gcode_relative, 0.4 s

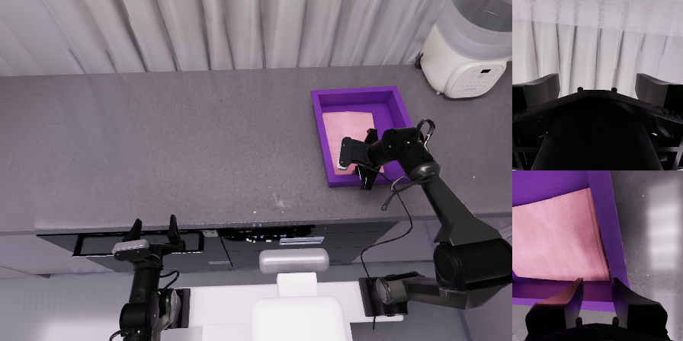R 318 -252 104, 31 7 -95, -93 24 -29, 34. L 185 300 98, 99 1 -13, -3 99 -10, 86. Camera -86 43 817, 50 -1 -87, -5 -100 -2

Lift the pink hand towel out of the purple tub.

T1 G91 G1 X27.8 Y6.7 Z-46.6 A-0.1 B9.9 C5.5 S30.2
